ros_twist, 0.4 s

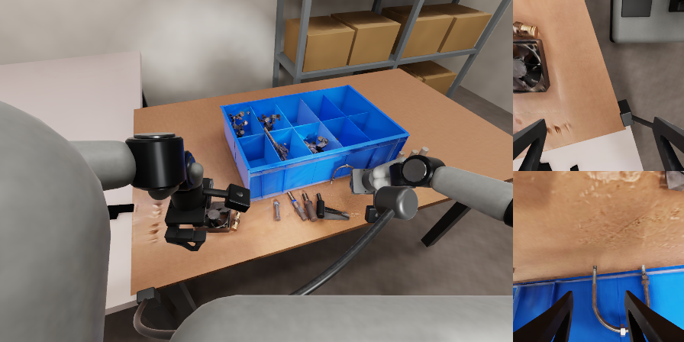R 566 -251 62, 58 -1 -82, 1 100 -1, 43. L 342 179 184, -3 -1 -100, -100 -1 3, 89. Base. Camera 63 62 634, 70 -1 -72, 0 -100 1

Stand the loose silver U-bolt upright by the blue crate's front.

right_twist: {linear: {x: -0.025, y: -0.001, z: 0.013}, angular: {x: 0.00, y: 0.00, z: 0.00}}
right_gripper: {position: 0.044}
left_twist: {linear: {x: 0.000, y: 0.000, z: 0.000}, angular: {x: 0.00, y: 0.00, z: 0.00}}
left_gripper: {position: 0.090}
cmd_vel: {linear: {x: 0.000, y: 0.000}, angular: {z: 0.000}}
